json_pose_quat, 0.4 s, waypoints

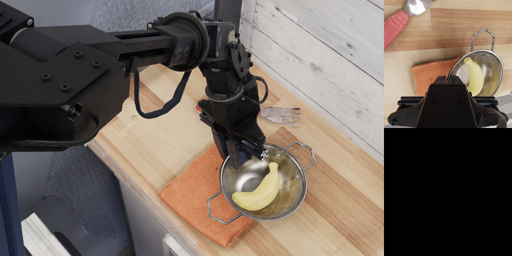R 287 40 53, -1 -29 -96, 2 -96 29, 6. Camera 36 -176 605, 36 42 -84, 76 -65 0
{"arm": {"position": [0.287, 0.040, 0.053], "rotation": [0.148, 0.989, 0.007, -0.008], "gripper": 0.006}}

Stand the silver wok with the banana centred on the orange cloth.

{"arm": {"position": [0.263, 0.069, 0.057], "rotation": [0.147, 0.989, 0.015, 0.003], "gripper": 0.000}}
